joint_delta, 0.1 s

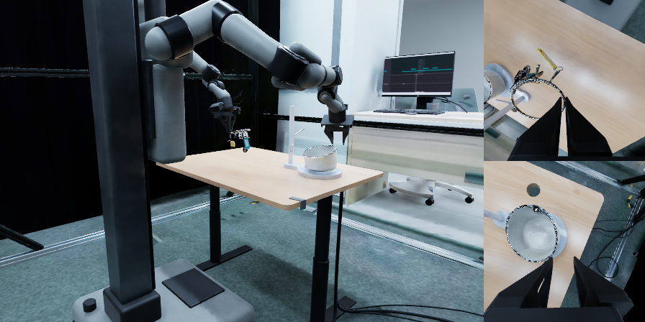R joints -26 54 -20 -102 46 63 -12, 520 -299 142, 42 16 -89, 40 -92 2, 35. L joints -85 48 -103 -102 -13 -18 -38, 341 91 156, -1 -26 -96, -43 87 -23, 6. Camera -503 -929 316, 65 73 -21, 75 -67 0

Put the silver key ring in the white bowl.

R498597489489457414370501 L517475526480562575479494
